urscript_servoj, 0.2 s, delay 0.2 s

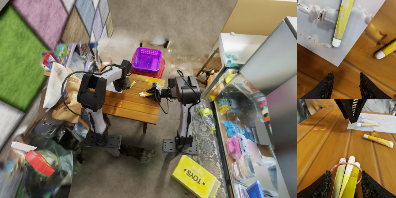R joints 10 125 50 20 -74 -53, 334 -10 14, 1 97 -25, 100 -1 -1, 41. L joints -15 106 70 -48 -6 -41, 343 158 37, 12 8 -99, 44 -90 -2, 36. Camera -189 -34 949, 46 1 -89, 8 -100 2
servoj([0.1702, 2.1799, 0.8786, 0.3436, -1.2828, -0.9322]) # right
rq_move(145) # right
servoj([-0.2549, 1.8487, 1.2176, -0.8378, -0.1116, -0.7150]) # left
rq_move(156) # left

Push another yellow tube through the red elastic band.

rq_move(163) # right
servoj([-0.1724, 1.6806, 1.0010, -0.5114, -0.1475, -0.3261]) # left
rq_move(143) # left
